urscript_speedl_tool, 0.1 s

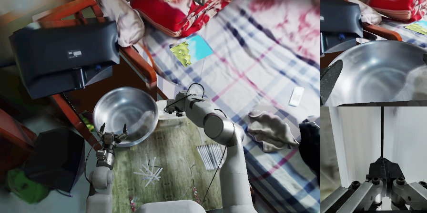R 107 1314 608, -2 97 26, -7 -26 96, 4. L -228 1108 451, 7 28 96, 100 -3 -6, 100. Camera 1336, 0 90 44, 100 0 0

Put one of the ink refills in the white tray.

speedl(in_tool([0.000, 0.000, 0.000, 0.00, 0.00, 0.00]), a=5) # right
rq_move(206) # right
speedl(in_tool([0.000, 0.000, 0.000, 0.00, 0.00, 0.00]), a=5) # left
rq_move(0) # left
